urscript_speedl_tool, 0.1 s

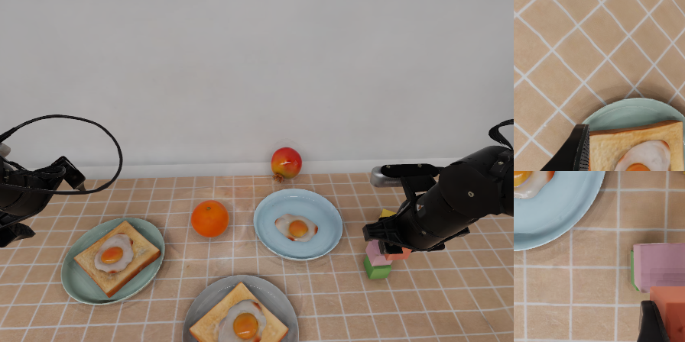R 226 432 294, -1 95 31, 100 -1 8, 33. L -339 408 350, -9 87 49, 67 -31 68, 96. Camera 544, 0 68 73, 100 -1 0

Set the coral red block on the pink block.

speedl(in_tool([0.012, 0.001, 0.014, 0.00, 0.00, 0.00]), a=5) # right
rq_move(183) # right
speedl(in_tool([0.000, 0.000, 0.000, 0.00, 0.00, 0.00]), a=5) # left
rq_move(0) # left
